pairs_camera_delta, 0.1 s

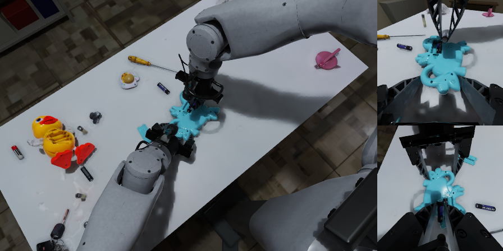R 16 -60 731, -15 53 83, -83 -53 19, 13. L -30 19 766, 31 -40 86, 90 41 -13, 76. Camera 747, 0 -31 -95

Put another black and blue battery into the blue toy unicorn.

R: position x=-26 y=-8 z=+5 rotation rx=-2.7 ry=-4.1 rz=-3.9 grip=-13 | L: position x=+0 y=+0 z=+0 rotation rx=+0.0 ry=+0.1 rz=+0.1 grip=-40
